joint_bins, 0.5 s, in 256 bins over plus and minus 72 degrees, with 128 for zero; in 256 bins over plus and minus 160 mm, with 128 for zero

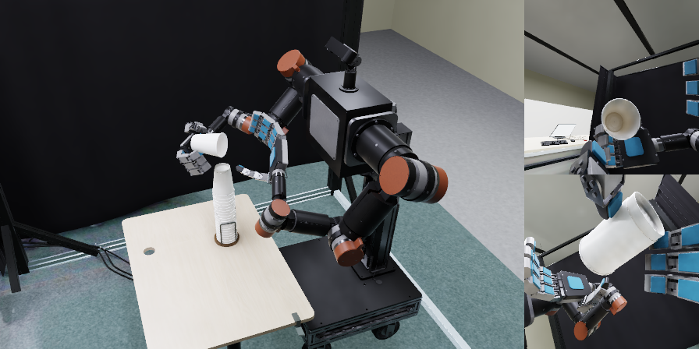R joints 140 -103 51 77 10 -48 -48, 541 -77 518, -34 81 48, -41 -59 69, 53, tips -99 -58 141, -113 -131 143, -81 -140 137, -54 -156 134. L joints -115 -100 -85 85 -101 -97 -10, 423 53 528, 90 -38 23, -43 -60 67, 144, tips -104 36 147, -157 205 127, -127 222 126, -95 234 127. Camera 870 1474 1454, -28 -78 -56, -94 34 0

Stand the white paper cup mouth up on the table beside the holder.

128 128 128 128 128 128 128 95 128 128 128 128 128 128 128 128 128 128 128 128 116 126 128 105 131 127 136 254 128 128 128 128 128 128 128 128 128 128 128 128
